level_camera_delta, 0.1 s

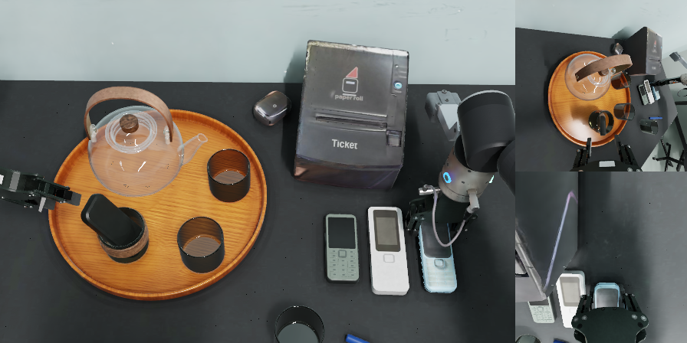R 257 831 439, -1 100 3, 100 1 -3, 44. L -258 711 418, 60 78 15, 79 -55 -27, 45. Camera 848, 0 84 54, 100 0 0

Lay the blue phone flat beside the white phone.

R501505502500500499456 L501500499500500499499
